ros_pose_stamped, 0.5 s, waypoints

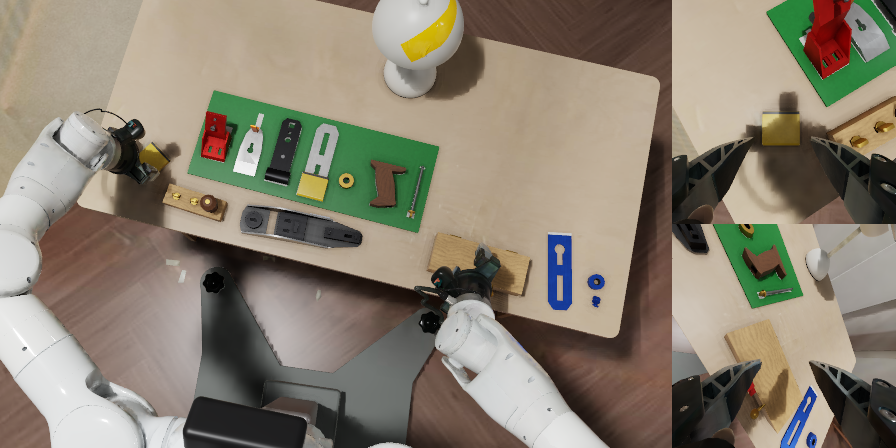R 411 -298 112, 68 0 -73, 66 -44 61, 67. L 497 407 45, 22 -15 -96, -57 -82 0, 69. Camera 163 -93 1413, 20 5 -98, 20 -98 -1
right_pose: {position: {x: 0.4108, y: -0.2982, z: 0.1122}, orientation: {x: 0.789, y: 0.493, z: 0.310, w: 0.196}}
right_gripper: {position: 0.0666}
left_pose: {position: {x: 0.4968, y: 0.4069, z: 0.0454}, orientation: {x: 0.946, y: -0.295, z: 0.129, w: 0.038}}
left_gripper: {position: 0.0691}

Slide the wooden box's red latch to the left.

right_pose: {position: {x: 0.4006, y: -0.3241, z: 0.1125}, orientation: {x: 0.735, y: 0.580, z: 0.266, w: 0.230}}
right_gripper: {position: 0.0674}
left_pose: {position: {x: 0.4965, y: 0.4069, z: 0.0451}, orientation: {x: 0.946, y: -0.295, z: 0.129, w: 0.038}}
left_gripper: {position: 0.0699}
